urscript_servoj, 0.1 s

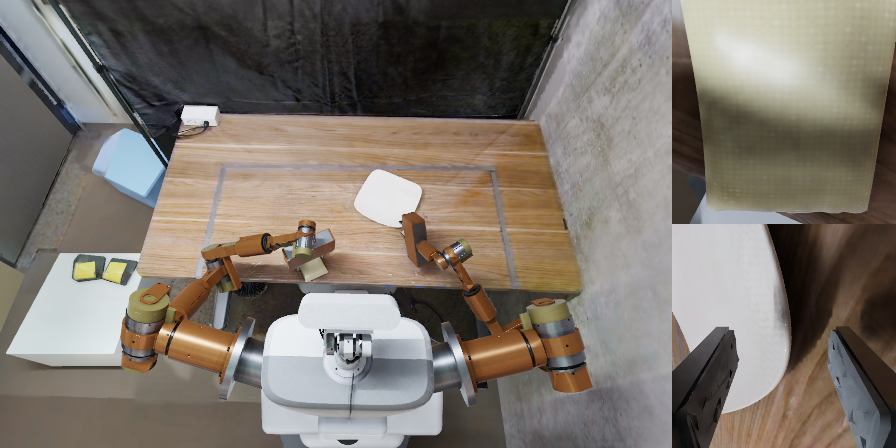R joints 114 -85 -105 -114 9 80 110, 478 -185 39, 73 25 -64, -60 -22 -77, 31. L joints 38 95 -36 -104 -47 120 -121, 347 126 35, 7 4 -100, 48 -88 0, 84. Camera -181 9 1252, 48 3 -88, 3 -100 -1
servoj([1.9868, -1.4788, -1.8379, -1.9848, 0.1553, 1.3939, 1.9185]) # right
rq_move(160) # right
servoj([0.6555, 1.6564, -0.6251, -1.8238, -0.8158, 2.0988, -2.1047]) # left
rq_move(0) # left

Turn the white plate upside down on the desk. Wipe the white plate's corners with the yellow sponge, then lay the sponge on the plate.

servoj([1.9868, -1.4788, -1.8379, -1.9835, 0.1551, 1.3929, 1.9185]) # right
rq_move(163) # right
servoj([0.6477, 1.6525, -0.6217, -1.8241, -0.8251, 2.0952, -2.1095]) # left
